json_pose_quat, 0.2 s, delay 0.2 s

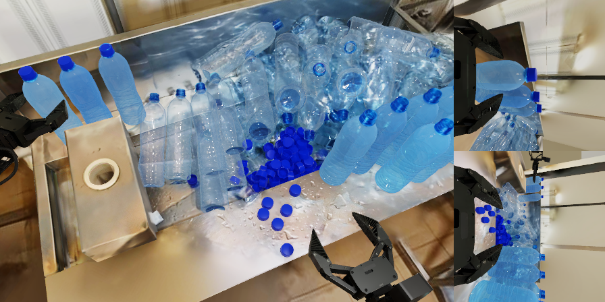R 459 -113 155, 71 69 -11, 70 -72 0, 95. L 503 621 179, 98 9 -18, 9 -100 -1, 95. Camera 172 2 797, 47 19 -86, 38 -93 0
{"right": {"position": [0.459, -0.113, 0.155], "rotation": [0.252, -0.689, -0.280, -0.619], "gripper": 0.095}, "left": {"position": [0.503, 0.621, 0.179], "rotation": [0.033, -0.767, -0.031, -0.640], "gripper": 0.095}}

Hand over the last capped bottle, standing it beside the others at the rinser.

{"right": {"position": [0.460, -0.113, 0.155], "rotation": [0.251, -0.689, -0.280, -0.619], "gripper": 0.094}, "left": {"position": [0.475, 0.618, 0.196], "rotation": [0.032, -0.769, -0.030, -0.638], "gripper": 0.094}}
